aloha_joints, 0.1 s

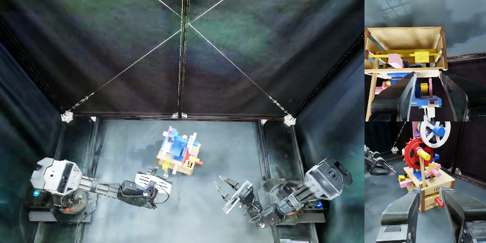R joints 34 -8 64 81 -83 -34, 48 -160 196, 70 72 -3, 72 -69 3, 25. L joints -7 7 28 54 59 69, 110 79 119, 67 -21 -71, 29 96 -1, 32. Camera -214 21 1231, 45 -3 -89, 0 -100 3
[-0.118, 0.129, 0.483, 0.936, 1.032, 1.197, 0.54, 0.592, -0.132, 1.116, 1.419, -1.456, -0.596, 0.42]

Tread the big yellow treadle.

[-0.133, 0.132, 0.470, 0.932, 1.033, 1.210, 0.53, 0.592, -0.132, 1.116, 1.419, -1.456, -0.596, 0.44]
